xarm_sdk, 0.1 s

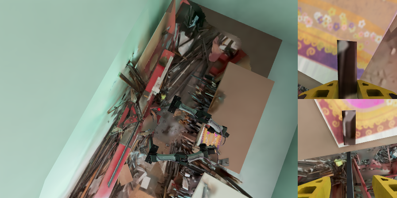R -460 -238 126, 1 0 -100, 15 99 0, 44. L -499 -13 64, -27 -18 -95, -55 84 0, 19. Camera 237 -117 1578, 4 -8 -100, -90 -43 0
right.set_servo_cartesian([-459.9, -237.8, 126.5, 179.8, 0.6, 171.2])
right.set_gripper_position(394)
left.set_servo_cartesian([-498.5, -13.3, 64.0, -179.8, -18.9, -146.7])
left.set_gripper_position(168)

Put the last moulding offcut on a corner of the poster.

right.set_servo_cartesian([-459.7, -237.8, 126.4, 179.8, 0.6, 171.1])
right.set_gripper_position(395)
left.set_servo_cartesian([-499.3, -14.1, 58.3, -179.9, -18.8, -146.7])
left.set_gripper_position(0)
